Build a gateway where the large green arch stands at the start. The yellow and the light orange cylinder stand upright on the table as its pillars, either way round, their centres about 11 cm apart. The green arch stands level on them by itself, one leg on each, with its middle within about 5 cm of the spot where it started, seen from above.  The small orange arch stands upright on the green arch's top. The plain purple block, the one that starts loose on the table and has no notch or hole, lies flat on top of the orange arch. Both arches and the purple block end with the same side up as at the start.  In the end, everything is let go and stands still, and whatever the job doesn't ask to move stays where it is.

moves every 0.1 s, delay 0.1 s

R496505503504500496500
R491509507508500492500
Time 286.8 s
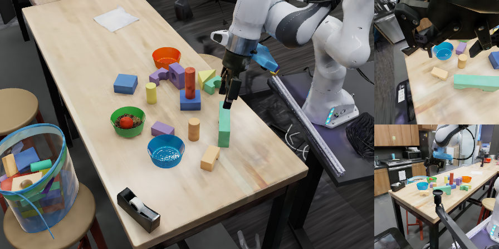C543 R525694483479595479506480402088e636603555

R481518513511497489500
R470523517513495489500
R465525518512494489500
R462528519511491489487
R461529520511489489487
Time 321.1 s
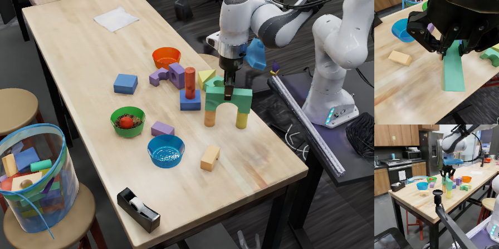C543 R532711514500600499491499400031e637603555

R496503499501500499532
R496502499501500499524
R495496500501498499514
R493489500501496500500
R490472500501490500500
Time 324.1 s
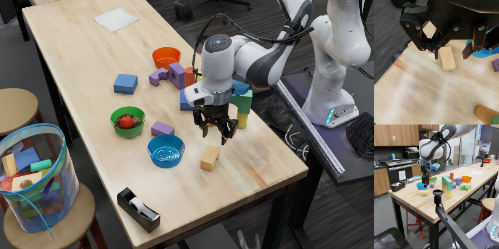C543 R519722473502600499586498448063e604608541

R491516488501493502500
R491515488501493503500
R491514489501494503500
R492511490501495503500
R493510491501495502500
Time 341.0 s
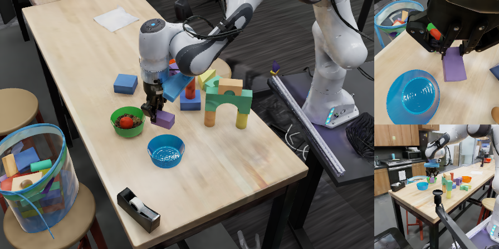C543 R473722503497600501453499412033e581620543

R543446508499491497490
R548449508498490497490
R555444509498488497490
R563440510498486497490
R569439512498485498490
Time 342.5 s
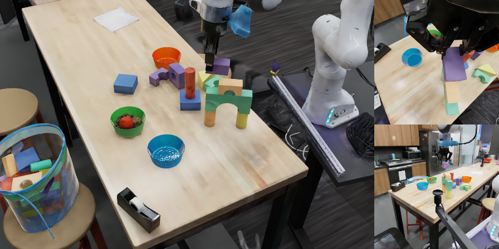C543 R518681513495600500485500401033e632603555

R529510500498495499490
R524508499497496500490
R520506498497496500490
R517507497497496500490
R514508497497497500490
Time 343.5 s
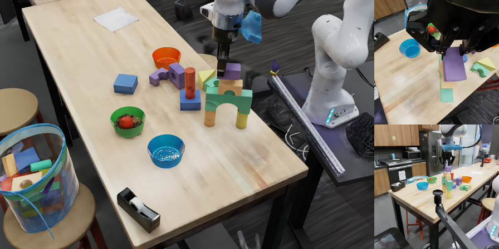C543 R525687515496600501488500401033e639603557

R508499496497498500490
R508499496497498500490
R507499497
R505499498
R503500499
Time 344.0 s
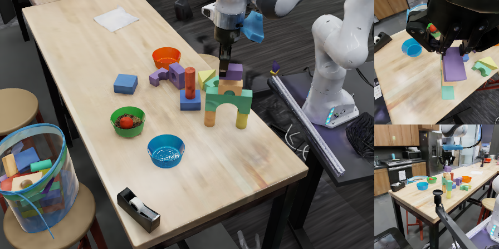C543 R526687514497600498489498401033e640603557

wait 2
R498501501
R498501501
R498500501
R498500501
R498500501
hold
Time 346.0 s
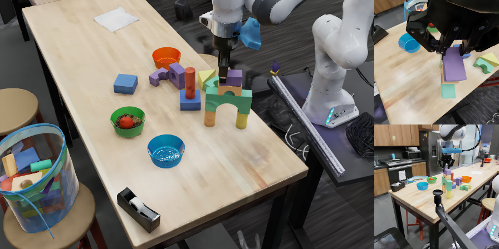C543 R527693514501600500489500401033e636603555

R496499498501503500530
R497498498501502500530
R497498499501502500522
R497492499501502501538
R499487500501501501528
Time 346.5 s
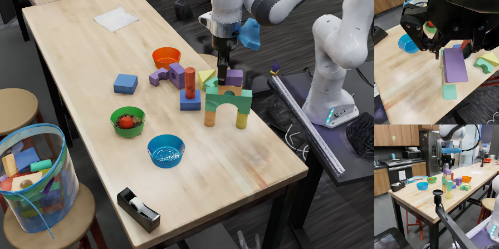C543 R526693513501600499488500401061e636603555

R503472502501501501526
R508458504501500500518
R517447508501500499509
R524442512
R524452513
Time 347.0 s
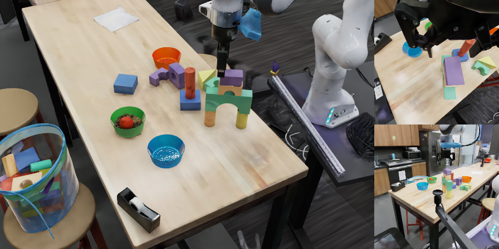C543 R526680513500600499487499401088e638603556

R523464512
R517480510
R513491509
R509497508
R508499507
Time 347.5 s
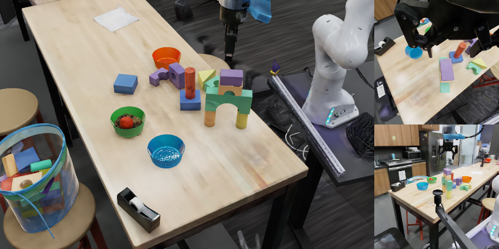C543 R530671514498600499487499401088e644604557

R508499507
R508499507
R507498505
R505498503
R504498501
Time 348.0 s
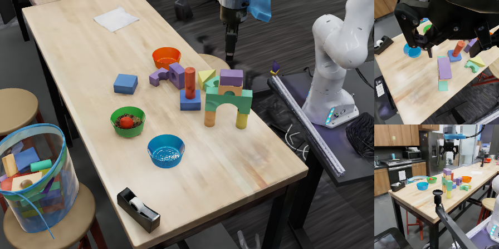C543 R531671516500600500486500401088e644604557

R502499500
hold
hold
hold
hold
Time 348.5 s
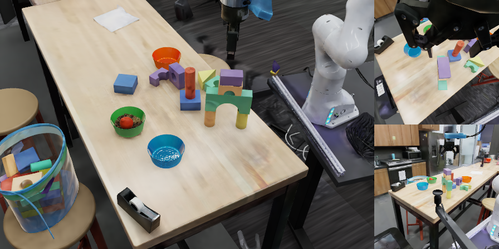C543 R532670516500600500487500401088e644604558

hold
hold
hold
hold
hold
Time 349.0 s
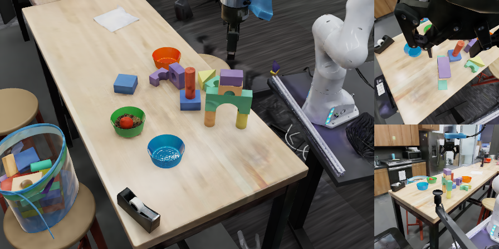C543 R532671516501600500487500401088e644604558

hold
hold
hold
hold
hold
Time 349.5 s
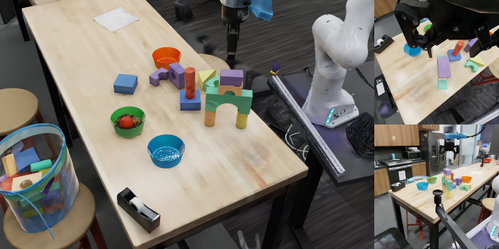C543 R532671516501600500487500401088e644604558

hold
hold
hold
hold
hold
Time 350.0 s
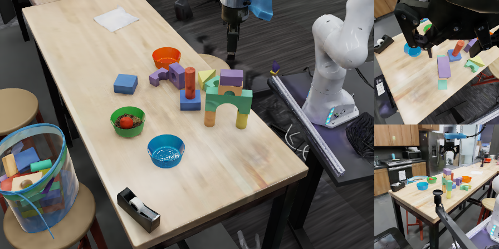C543 R532671516501600500487500401088e644604558

done
